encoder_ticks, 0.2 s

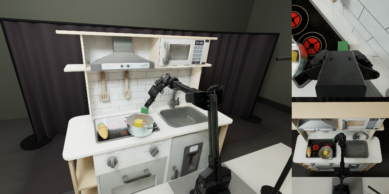R joints -5 19 -17 24 71 -59, 427 21 131, 34 37 -87, 75 -66 1, 49. Camera -194 329 443, 84 -39 -37, -41 -91 3
1988,2265,1853,2319,2856,1379,49

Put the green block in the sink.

1977,2288,1829,2332,2873,1353,51
